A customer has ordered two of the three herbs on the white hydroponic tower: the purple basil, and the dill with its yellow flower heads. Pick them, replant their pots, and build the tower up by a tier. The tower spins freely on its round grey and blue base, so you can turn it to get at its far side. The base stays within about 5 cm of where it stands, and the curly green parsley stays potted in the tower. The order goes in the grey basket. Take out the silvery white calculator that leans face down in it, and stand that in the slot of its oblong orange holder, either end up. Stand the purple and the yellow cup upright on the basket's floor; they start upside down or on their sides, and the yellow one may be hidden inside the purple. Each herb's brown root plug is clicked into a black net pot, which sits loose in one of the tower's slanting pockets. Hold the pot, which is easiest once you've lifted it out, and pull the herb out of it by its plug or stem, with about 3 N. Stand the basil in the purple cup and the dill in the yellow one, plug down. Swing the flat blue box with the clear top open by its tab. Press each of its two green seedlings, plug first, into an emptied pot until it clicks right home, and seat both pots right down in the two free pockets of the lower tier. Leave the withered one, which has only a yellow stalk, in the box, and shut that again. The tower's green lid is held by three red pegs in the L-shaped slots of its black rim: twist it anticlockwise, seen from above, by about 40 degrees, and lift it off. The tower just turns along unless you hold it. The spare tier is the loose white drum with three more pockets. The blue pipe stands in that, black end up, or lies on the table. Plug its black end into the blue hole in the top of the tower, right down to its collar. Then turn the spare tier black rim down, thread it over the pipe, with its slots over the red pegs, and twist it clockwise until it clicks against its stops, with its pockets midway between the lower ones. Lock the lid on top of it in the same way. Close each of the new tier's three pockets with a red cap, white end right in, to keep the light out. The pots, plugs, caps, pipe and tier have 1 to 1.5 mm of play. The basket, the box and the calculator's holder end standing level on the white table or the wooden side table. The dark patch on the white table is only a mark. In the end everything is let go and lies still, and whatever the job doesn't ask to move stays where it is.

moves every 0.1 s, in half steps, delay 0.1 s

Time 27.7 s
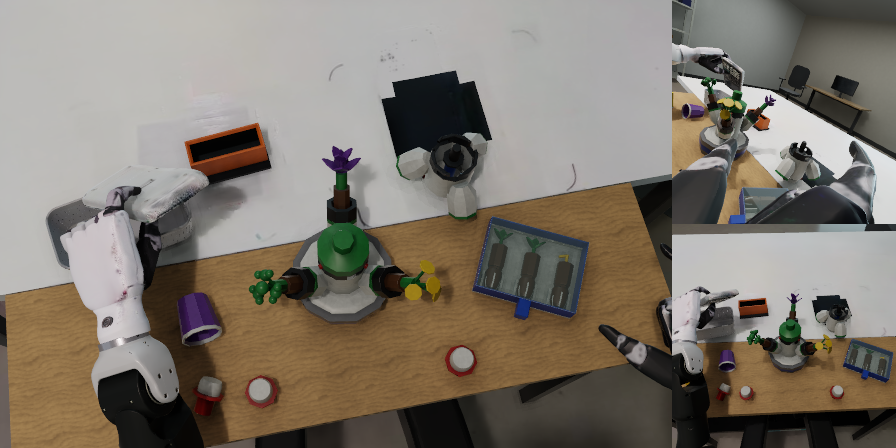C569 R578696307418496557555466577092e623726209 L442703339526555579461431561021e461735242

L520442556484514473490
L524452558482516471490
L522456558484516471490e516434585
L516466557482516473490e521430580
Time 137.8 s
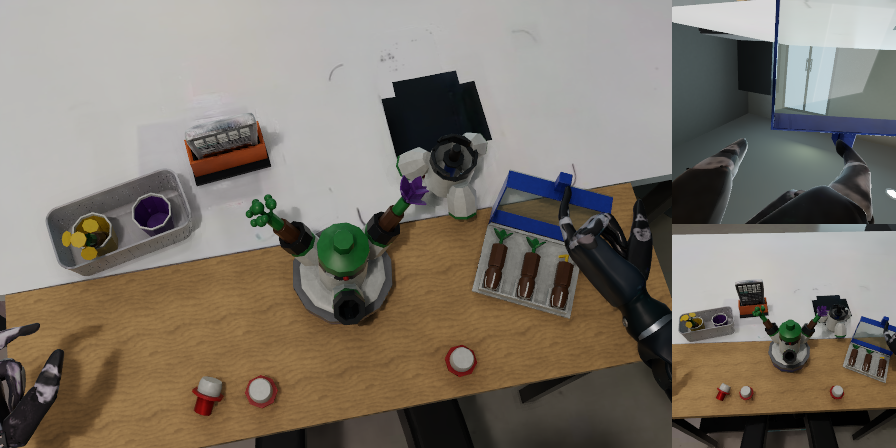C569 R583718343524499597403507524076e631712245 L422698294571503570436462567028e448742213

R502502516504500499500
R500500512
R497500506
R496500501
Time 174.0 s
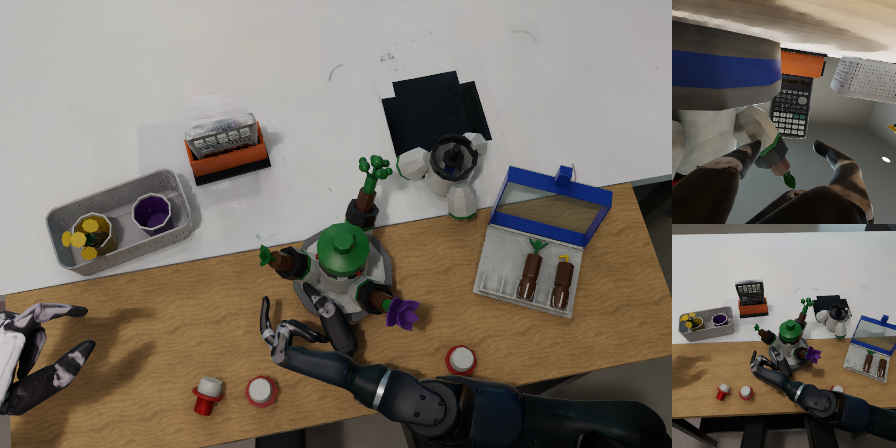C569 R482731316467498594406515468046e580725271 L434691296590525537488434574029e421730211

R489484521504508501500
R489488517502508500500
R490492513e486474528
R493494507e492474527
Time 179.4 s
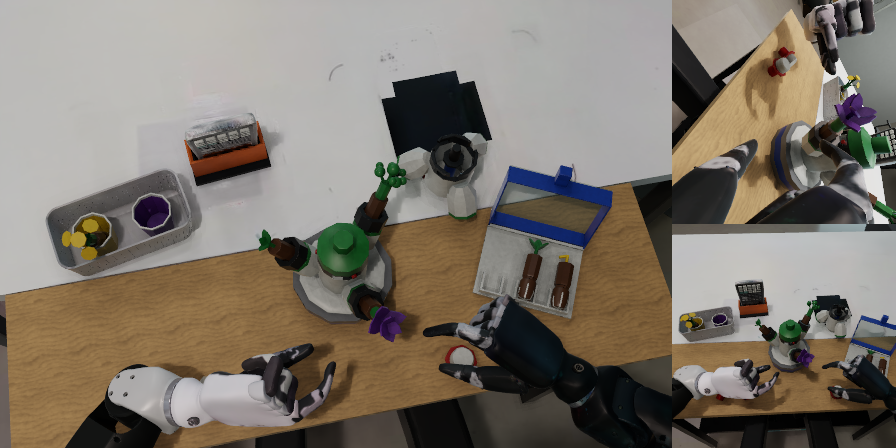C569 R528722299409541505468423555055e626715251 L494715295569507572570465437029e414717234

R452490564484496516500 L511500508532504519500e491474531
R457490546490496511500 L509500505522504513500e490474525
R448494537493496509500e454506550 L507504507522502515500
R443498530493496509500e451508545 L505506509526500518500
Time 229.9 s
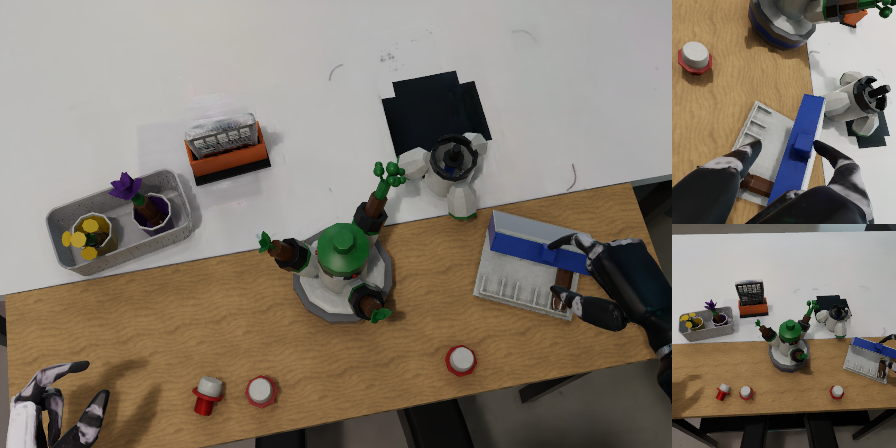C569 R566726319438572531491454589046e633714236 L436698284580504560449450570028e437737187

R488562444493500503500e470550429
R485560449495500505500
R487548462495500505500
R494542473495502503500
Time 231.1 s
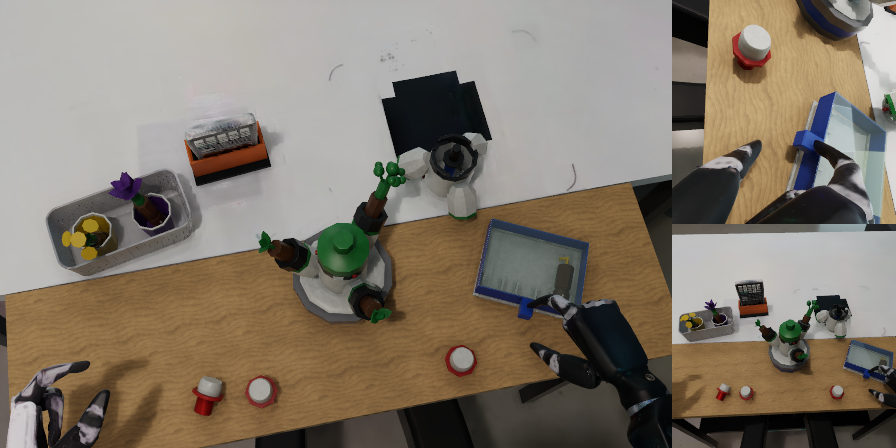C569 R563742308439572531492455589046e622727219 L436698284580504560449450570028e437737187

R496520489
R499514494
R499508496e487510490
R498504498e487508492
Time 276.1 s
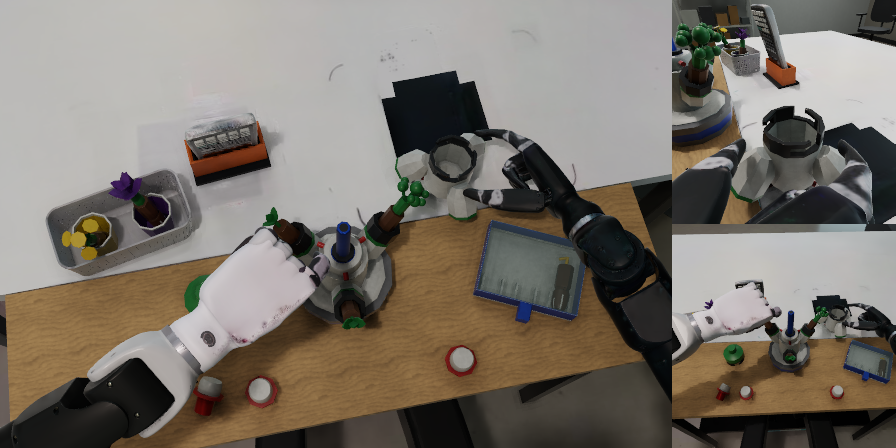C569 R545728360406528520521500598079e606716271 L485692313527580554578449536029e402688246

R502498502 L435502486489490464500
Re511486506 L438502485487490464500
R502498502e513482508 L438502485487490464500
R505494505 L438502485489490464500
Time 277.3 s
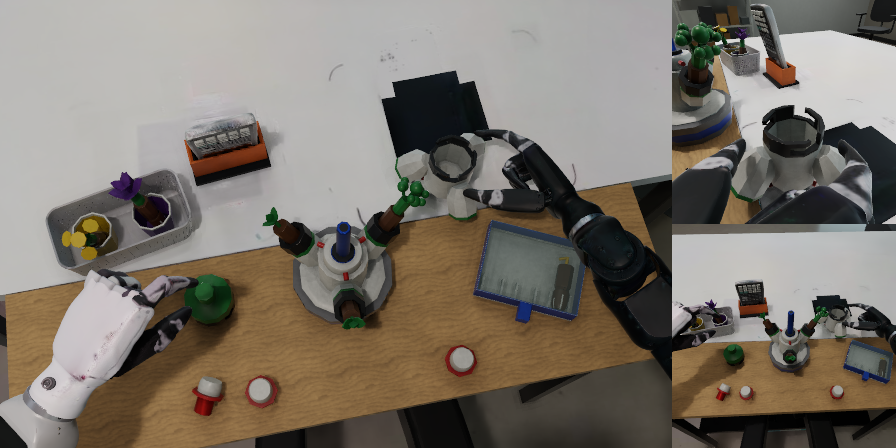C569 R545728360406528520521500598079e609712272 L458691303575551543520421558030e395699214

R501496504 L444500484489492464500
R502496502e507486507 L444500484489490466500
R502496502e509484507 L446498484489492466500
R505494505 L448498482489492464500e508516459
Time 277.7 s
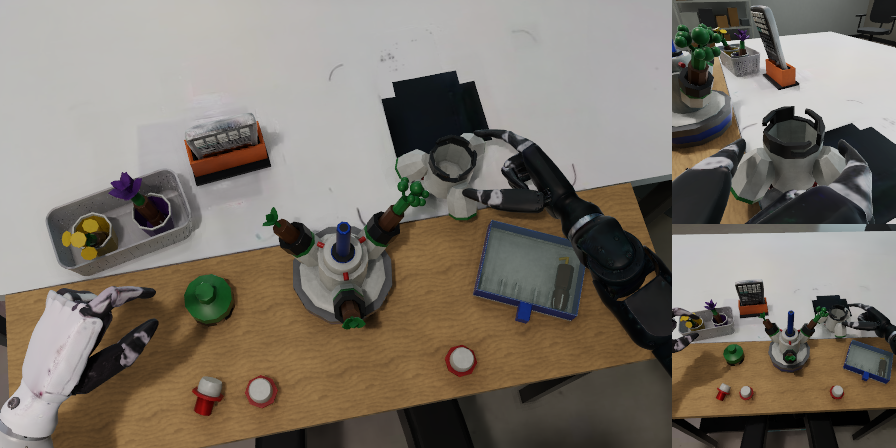C569 R545729359406528520521501598079e610711273 L447691300585530544493425565030e396701205

R505490507 L465500491493494481500e510518473
R501494504 L471500490495496481500
R501496504 L471494490495496477500
R501496504e507486507 L469496491495496479500
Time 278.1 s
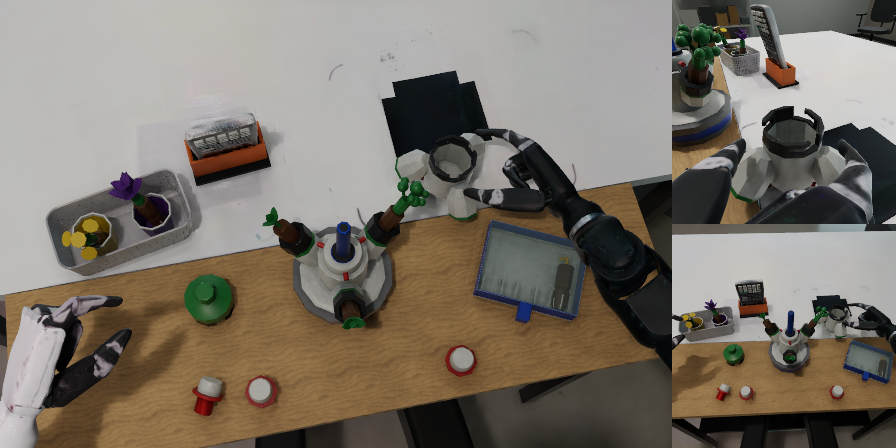C569 R545728360406528520521500598079e611710273 L442691298587521544482429569030e397703201

R502496502e507484507 L481498493496496489500e513520484
R504494503 L482496495497496492500e516526486
R505492505 L482494495498496488500
R502496502 L484494496498498486500
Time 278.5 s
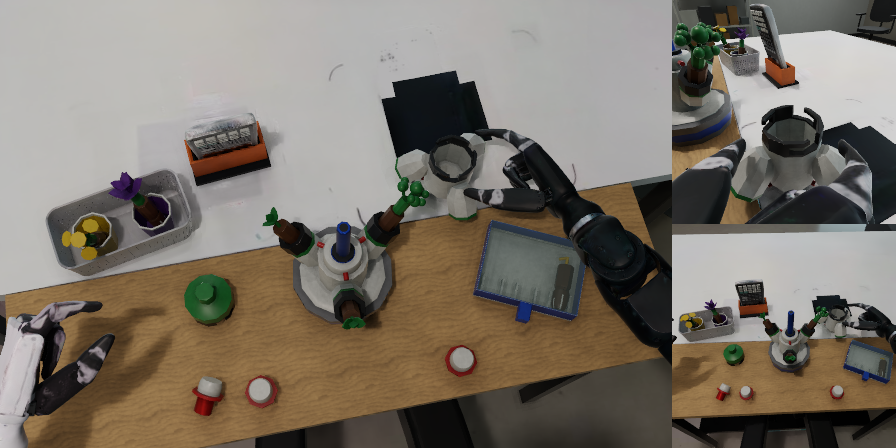C569 R545729360406528520521500598079e611708274 L438691297588514546474433570030e399706198

R500496502 L484494496498498488500
L485494494498498490500e518526488
Re505486507 L485494494497498492500e524532489
Re507486507 L488496496499498492500
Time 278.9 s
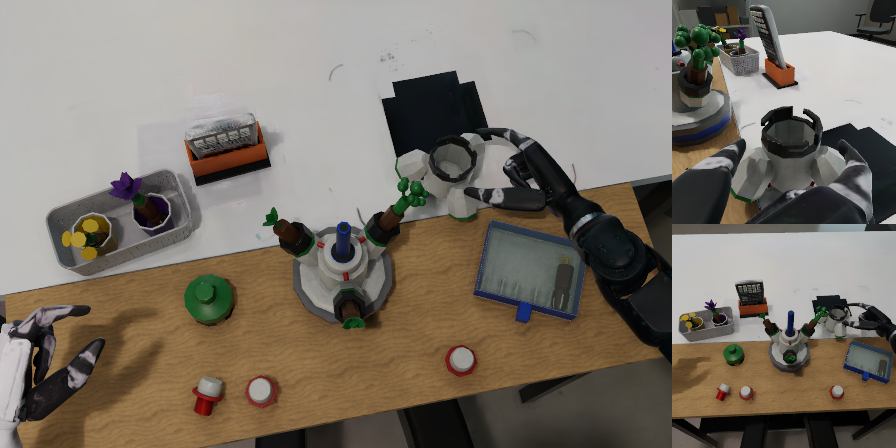C569 R545728360406527520521501598079e612708274 L435690296588508546468437571030e401709196

R504496503 L494496499
R505494505 L498494500
L498492502
L500494502
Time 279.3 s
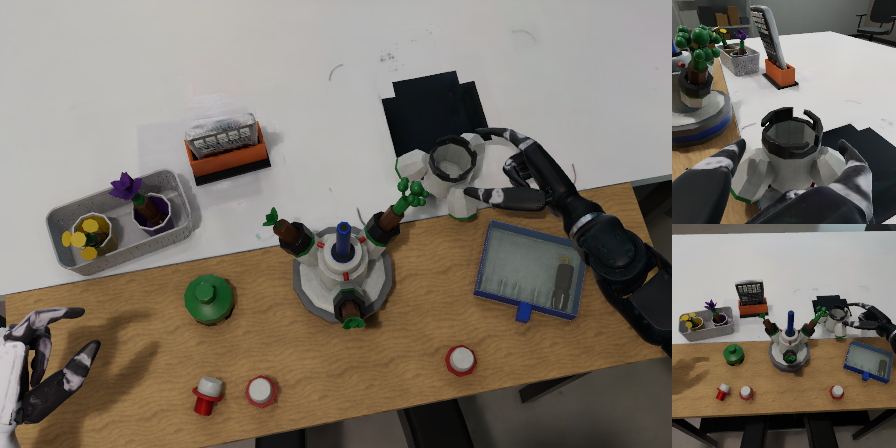C569 R545728360406528520521500598079e612707275 L435691296588507547467438571030e402711195

L500494502
L500492502
L500492502
L500492500
L500492500
L500492500
L498492502
L498494502
L500494502
L500494500
R483506504 L500494500
R467510507 L500494500
R460508508 L500494502
R457506504 L500494502
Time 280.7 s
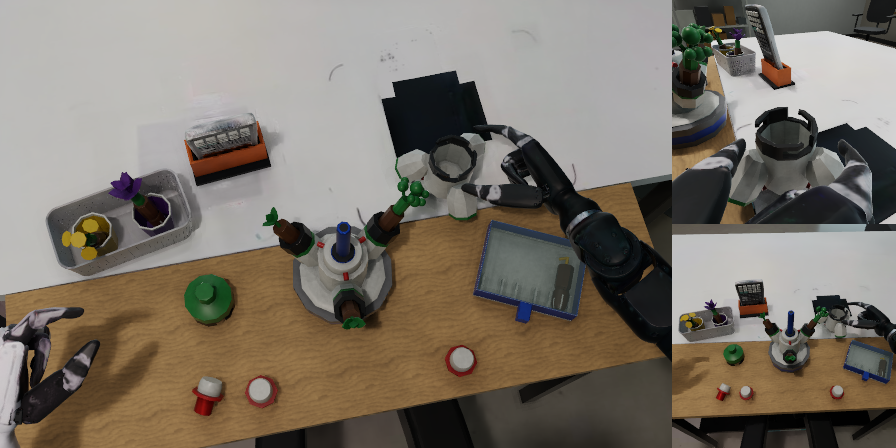C569 R542729361406527521522500598079e610707276 L435690296588506547467438571030e402711195

R473504502
R486502500
R496502499500498500460
R498502500500500500460
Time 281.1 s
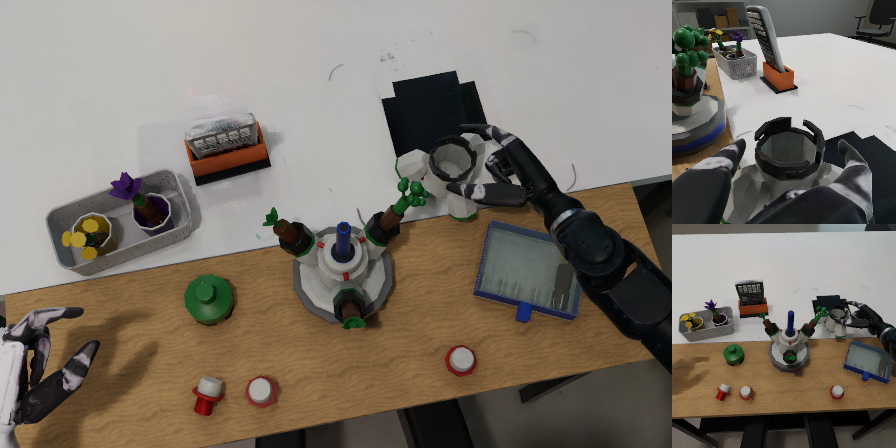C569 R540729362406527521522500598061e607708277 L434690296588507547467438571030e402711195

R498502500500500498460
R496502497500498500460
R496502497500498500460
R496502499500500498460
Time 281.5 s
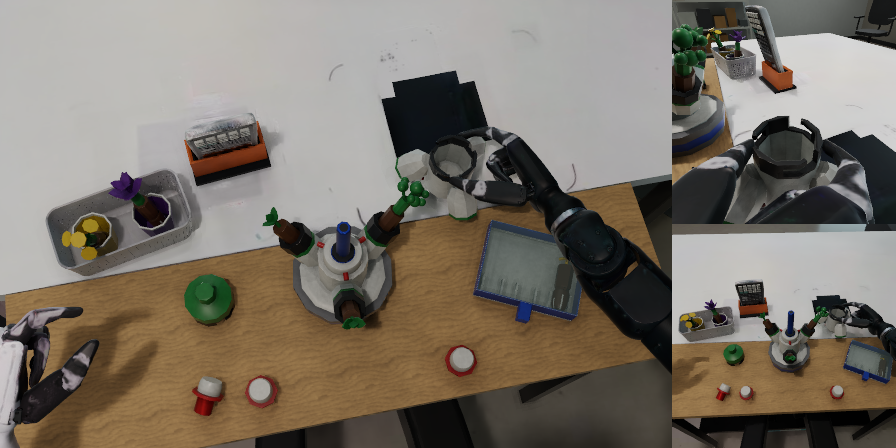C569 R540729362406527521522500598059e607708277 L434690296588507547467438571030e402711195

R496488499
R496472497
R494454497
R498440502
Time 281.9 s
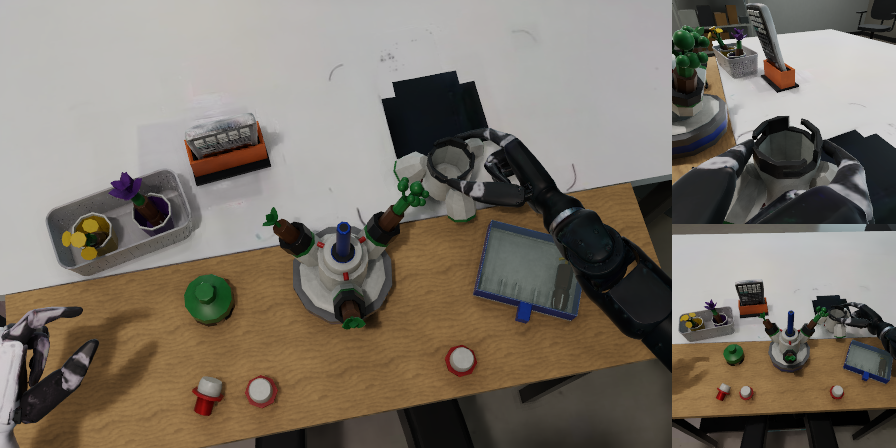C569 R539728361406529520521502598059e609706278 L434690296588507547467438571030e402711195

R497424504e522452517
R497420504506500503490e523444520
R501440506506498499490
R503460508508500499490
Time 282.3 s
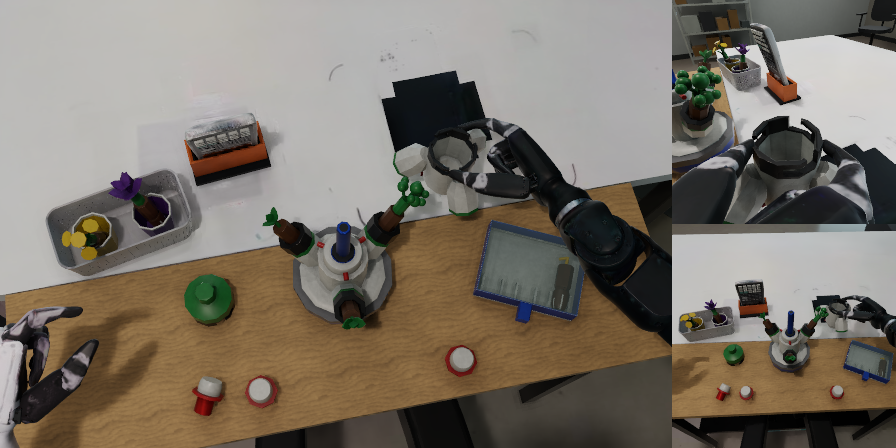C569 R539717361406528520521501598059e611700280 L434690296588507547467438571030e402711195

R500484502
R496492497
R496492499
R498494500
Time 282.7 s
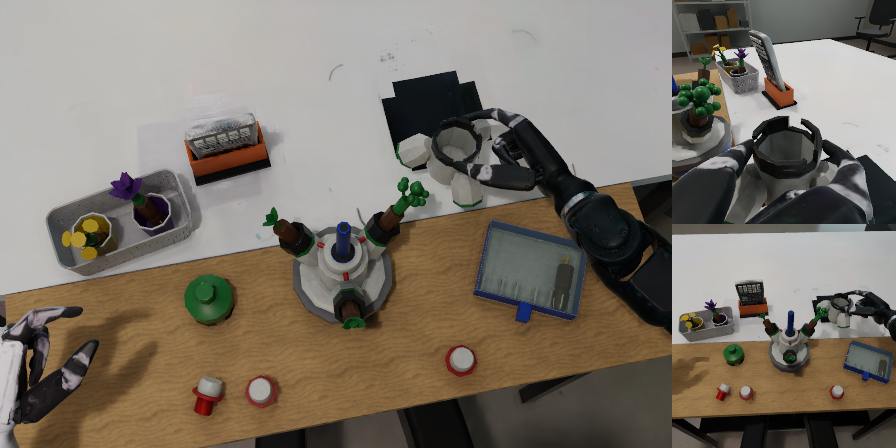C569 R539716362406528520521500598059e612698280 L434690296588507547467438571030e402711195

R498494500
R498494500
R498494500
R496494499
R498494500
R498496500
R498496500
R498494500
R498494500
R498496500
R498496500
R498496500
hold
R498496500
R498496500
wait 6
R507480507496498512490 L524490514503506494536
R516460513495498521490 L549480527505512491536
R522452517494500525490 L562472533508516487519
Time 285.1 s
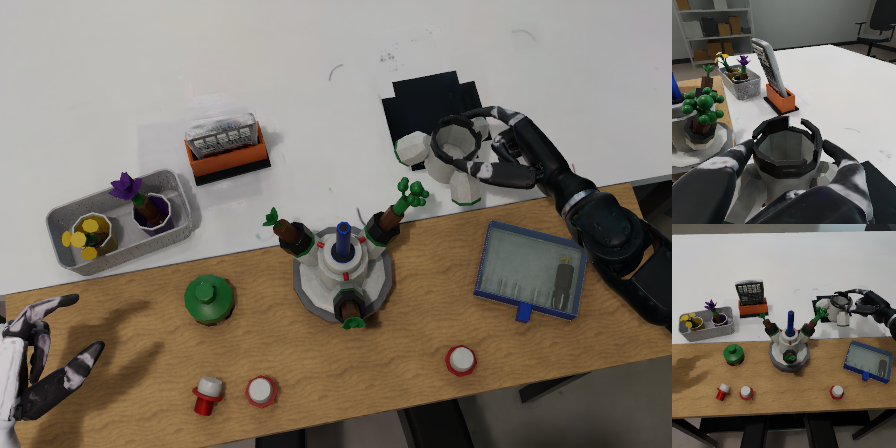C569 R539712362404521519520503598059e612698280 L437689298589504545467438571062e404713199

R522454515495500523490 L565468536508516487505e539550566
R517456509494500525490e512480504 L565468538508516487500e546552571
R513456506494500525490e512478504 L563466536508514485500
R513454506497498522490 L563464536510514485500
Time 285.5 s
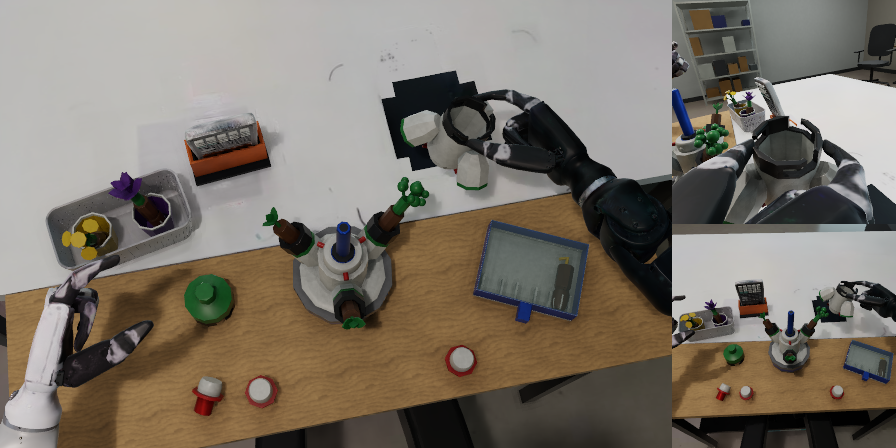C569 R542704364402504518518513597059e614696280 L449683304593495535470438572064e409720211

R511450506496500524490 L567466538508516485500
R508456503496500526490 L565468538508516485500
R503464496494498525490 L565470538508516487500e554526575
R498466490494498527490 L567468536508516487500e560526576
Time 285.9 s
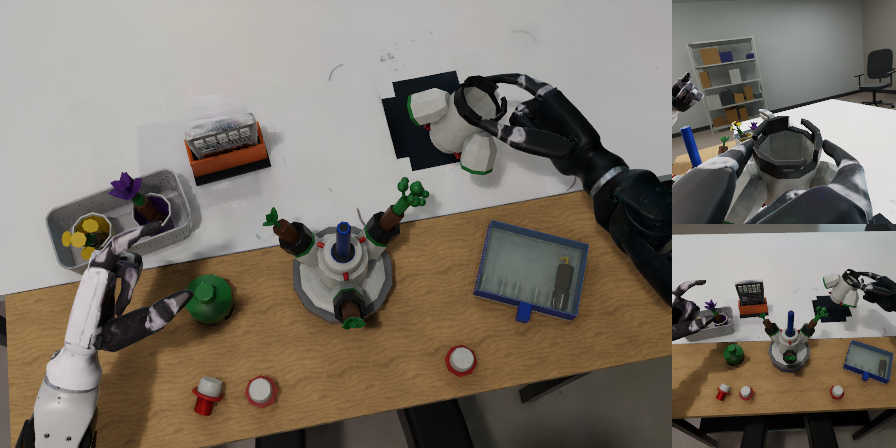C569 R544694365403488519517518597059e614696280 L461678311596487525472437573064e416723223

R496470489494498525490 L565468536506516485500
R492472485492496525490e503502496 L565468536508516487500
R488472484492498527490e503504496 L569470537506516487500
R488472482495498523490 L564470530506514489500
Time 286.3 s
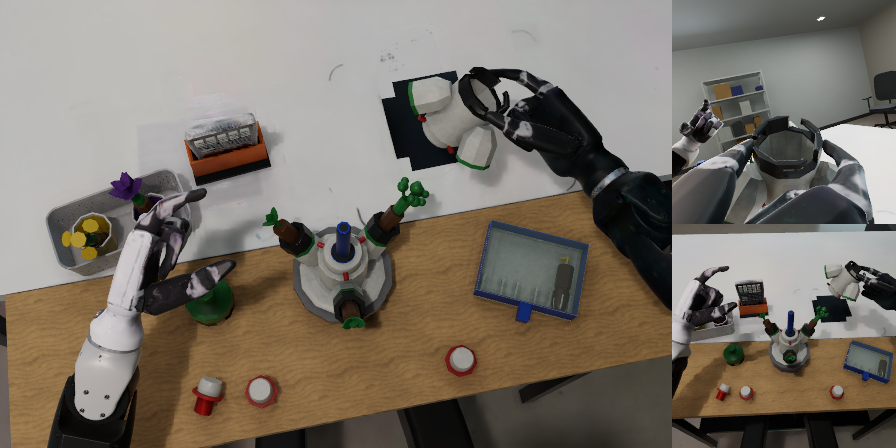C569 R542688362406471518511526596059e614697279 L472673318596478516474437573064e426726235

R485466480494498527490 L567470524505510491500
R480466473493498533490 L571472523505508493500e567508550
R479480475494496525490 L557478514505506495500e557510537
R472484470492496527490 L529488506503504494500
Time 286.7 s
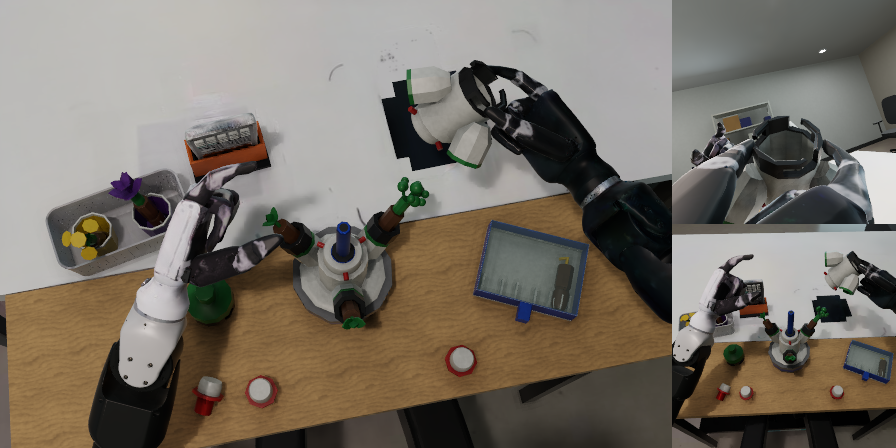C569 R539680358413455518505530595059e613700278 L485669321596473509476436573064e434726244

R469476465489498533490 L506494503
R455470449490496539490
R448470442490494541490
R463488460494494525490
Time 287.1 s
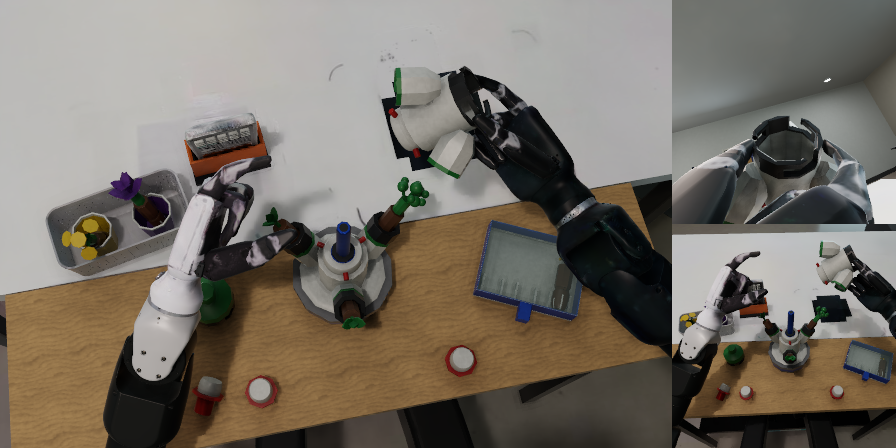C569 R532673350426436522496536593059e608707277 L485668322596473509475436573064e437727245

R461492460495494523490
R458488457492498529490
R458486457492496527490
R449488450494494527490e434556482 Le514506500
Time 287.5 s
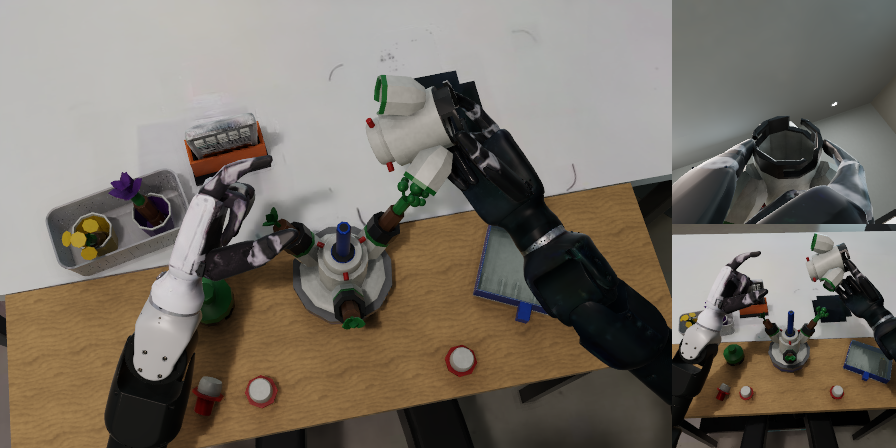C569 R526671344436427524490539592059e601714275 L485668322596472509475436573064e437727245

R451488448494496527490e421562476 Le514506500
R449490446492494529490
R449496450493494523490
R461496462495496519490
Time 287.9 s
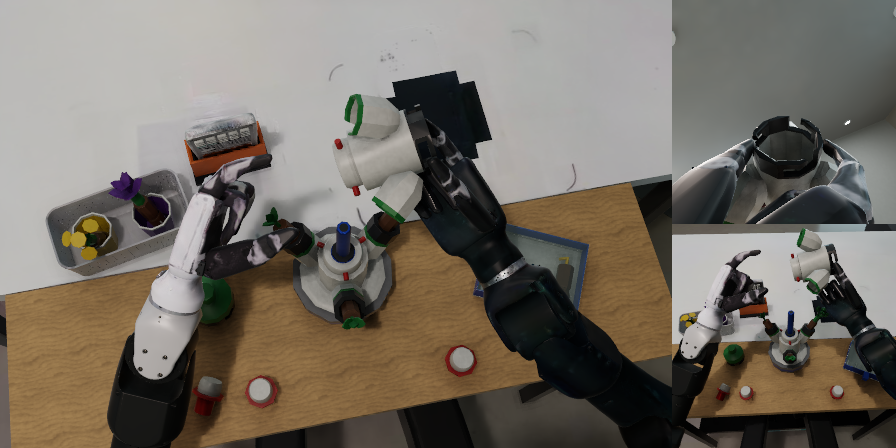C569 R519668336447419527484540590059e590722272 L485667322596472509475435572064e439728246

R468496469496496516490e436538470
R476498474496498512490e440536469
R477502476496498512490
R477504478497496510490
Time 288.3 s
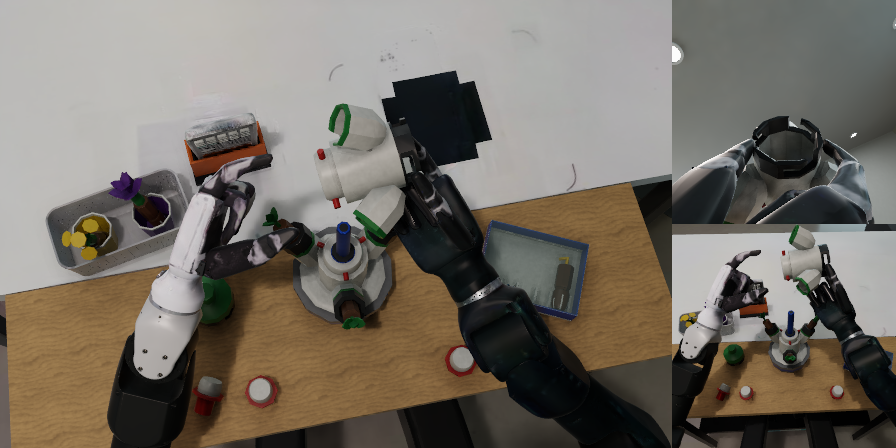C569 R515667332454416528481540589059e581727269 L485667322596472508475436572064e439728246

R480502483497496506490
R486498484499498506490
R486498484499498506490e465516479 Le512506500
R486498484499498506490e461518476 Le512506500
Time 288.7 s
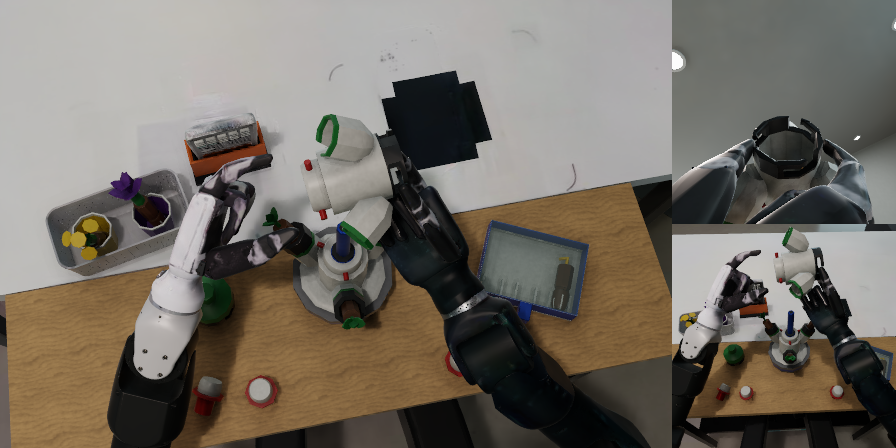C569 R513666330456415528479540589059e576729266 L485667322596473508475435572064e439728246

R488502488499498506490
R489504492
R495502495
R496502497
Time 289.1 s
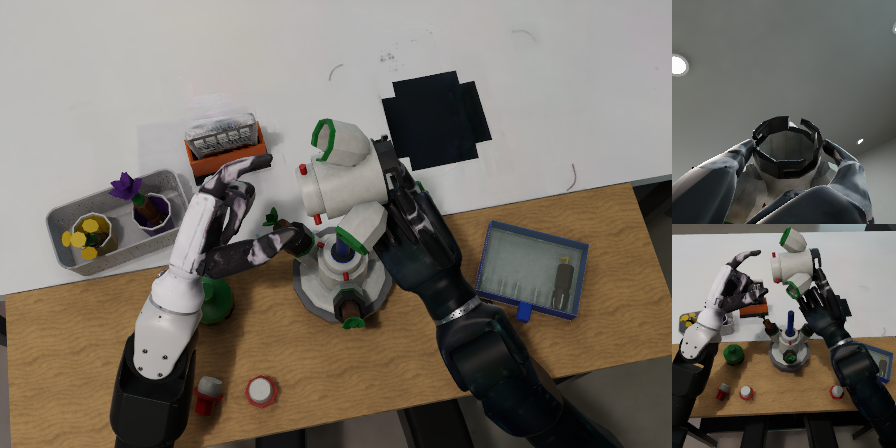C569 R511666328458414529477541588059e573731264 L485667322596472509475436572064e440728246

R497502495
R497502495
R497502495
R496500497
R497500495
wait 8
L512500504498500500500
L521498505
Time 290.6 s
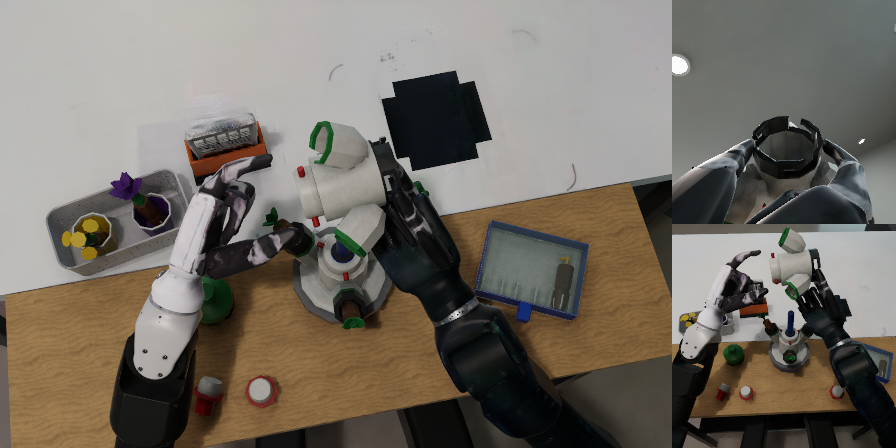C569 R511666328458414528477540589059e572731264 L486668323596473509475437573064e441729246

L523496505498500500500
L522494503
L520492503498502498500
L518492503
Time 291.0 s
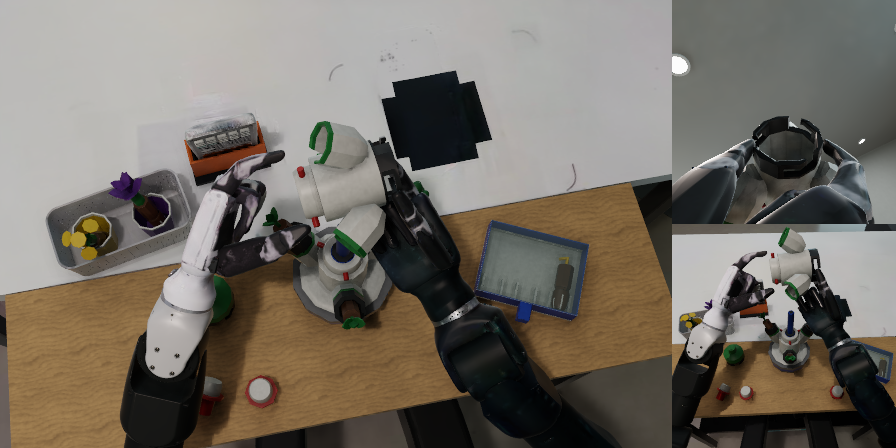C569 R511666328458414528477540589059e572731264 L489668323596472510475438574064e443729247

L514494500
L514494500
L516494502
L514492502
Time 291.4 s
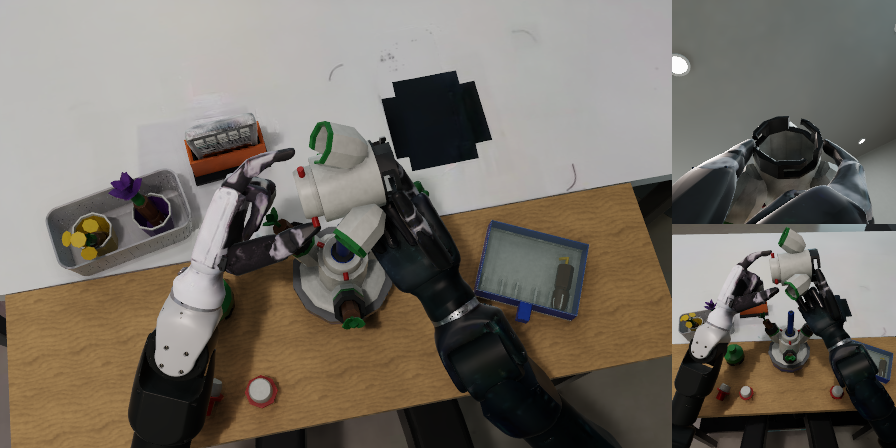C569 R511666328458414528477540589059e572731264 L491668324596472510475438575064e444729247

L508492499
L504496499
L502496500500500500460
L502496500500500500460
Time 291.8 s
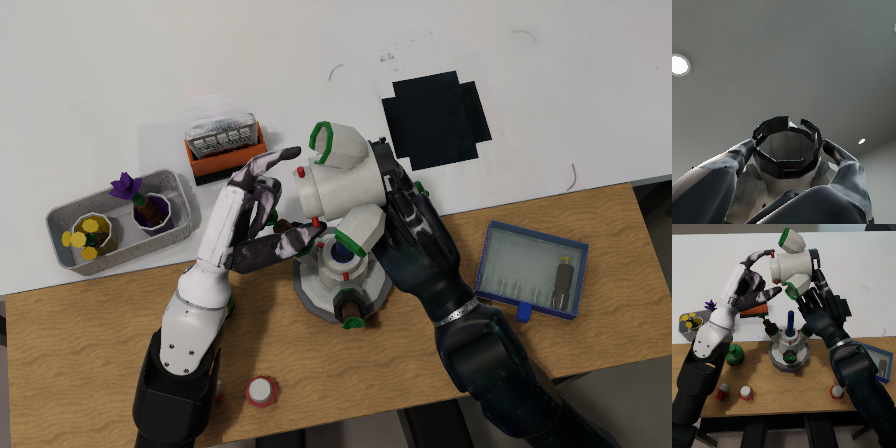C569 R511666328458414528477540589059e572731264 L492667324596472509475438575048e445729248

L502496500500500500460
L502498500500500500460
L502498500500500500460
L502496500500500500460
